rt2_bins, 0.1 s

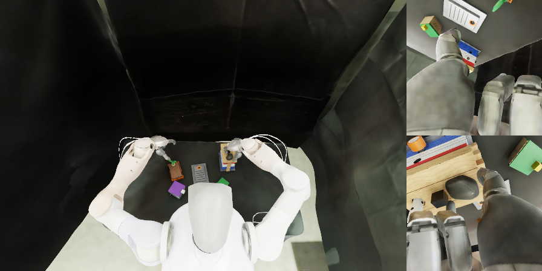R 536 -163 144, -1 0 -100, -83 -56 1, 58, tips -54 -63 202, -50 -132 201, -22 -78 97, -3 -80 91, 16 -85 80. L 527 224 219, -2 -27 -96, 98 -22 4, 93, tips -59 46 197, -59 156 196, -25 78 97, -3 80 93, 15 86 83. Camera -113 10 1352, 56 0 -83, 0 -100 -1

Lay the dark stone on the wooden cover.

0 128 128 133 128 128 128 94 128 128 128 128 128 128 128 128 128 128 128 128 128 128 128 128 128 128 128 128 128 8 128 128 128 128 128 128 128 128 128 128 128 128 128 128 128
